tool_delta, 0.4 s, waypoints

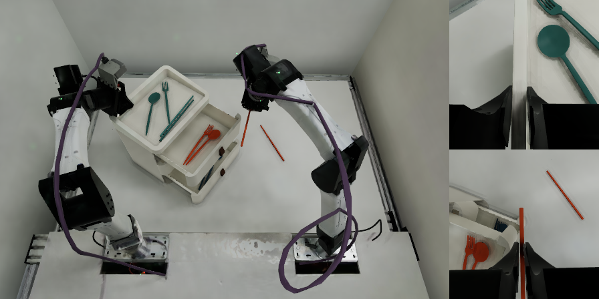R 96 688 557, 2 82 58, 97 13 -22, 4. L -293 698 575, 49 51 70, 83 -2 -56, 16. Camera 964, 2 87 50, 100 -2 0

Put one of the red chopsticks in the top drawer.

R441392489512508523496 L500500500500500500484
